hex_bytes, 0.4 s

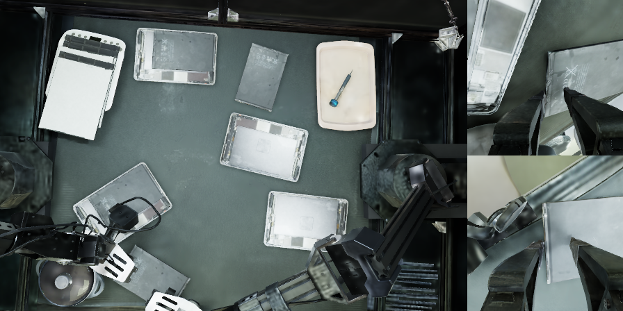R -97 825 -286, -29 96 -4, -81 -22 54, 26. L -214 823 -205, 25 91 -34, 83 -38 -42, 19. Camera 840, 6 100 7, 100 -6 0

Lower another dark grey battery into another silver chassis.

8027FF7F87FD8177F5A3D7FA7E981281D7FC7FAB79
